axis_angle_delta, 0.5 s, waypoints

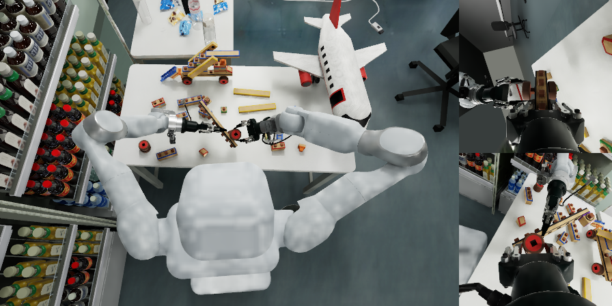R 417 -76 155, 16 66 -73, 93 15 34, 51. L 449 -22 130, -9 -97 -24, 32 20 -93, 31. Camera -27 -25 1216, 32 -1 -95, -6 -100 -1

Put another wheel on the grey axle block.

right position: 0.3 0.1 -0.8; rotation: 0.96 -0.28 0.02 0.5; gripper: 1.0
left position: 0.0 -0.2 0.3; rotation: -0.93 -0.03 -0.37 0.2; gripper: 0.0
